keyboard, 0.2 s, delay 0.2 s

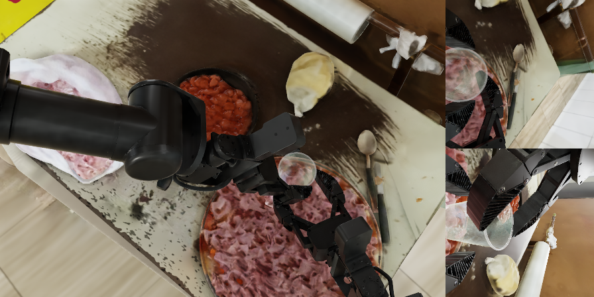R 142 828 262, -38 27 89, 92 0 39, 75. L 141 780 268, 69 70 17, 23 0 -97, 69. Camera 913, 0 93 37, 100 0 0

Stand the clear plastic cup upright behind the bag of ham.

R> d20 f1 s21 k5 e2 l1 L> a42 r2 w38 q6 x2
